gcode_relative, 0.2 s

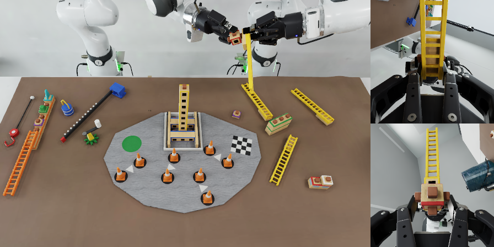R 309 161 361, 76 63 14, -20 45 -87, 53. L 319 194 374, -18 -92 -34, 23 -38 90, 32. Camera 1055 -45 890, -59 4 -81, 3 100 3

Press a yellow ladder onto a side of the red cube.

T1 G91 G1 X0.0 Y0.0 Z0.3 A0.0 B0.0 C0.0 S14.3
T2 G91 G1 X0.5 Y-0.3 Z-1.7 A1.7 B-0.4 C0.8 S0.5
